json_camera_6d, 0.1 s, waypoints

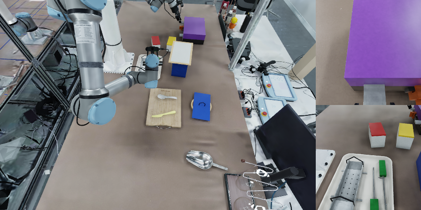R -38 -302 1200, -2 -18 98, 100 -1 2, 45. L 239 -903 1733, 49 54 68, -12 82 -56, 48. Camera 994, 1 -57 -82
{"right": {"position": [-0.038, -0.302, 1.200], "rotation": [-0.006, -0.984, -0.178, 1.000, -0.010, 0.021], "gripper": 0.045}, "left": {"position": [0.239, -0.903, 1.733], "rotation": [0.862, -0.197, -0.466, -0.117, 0.819, -0.561], "gripper": 0.048}}

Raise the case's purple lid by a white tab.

{"right": {"position": [-0.038, -0.302, 1.200], "rotation": [-0.007, -0.984, -0.178, 1.000, -0.011, 0.021], "gripper": 0.045}, "left": {"position": [0.241, -0.899, 1.734], "rotation": [0.863, -0.194, -0.466, -0.120, 0.817, -0.563], "gripper": 0.048}}
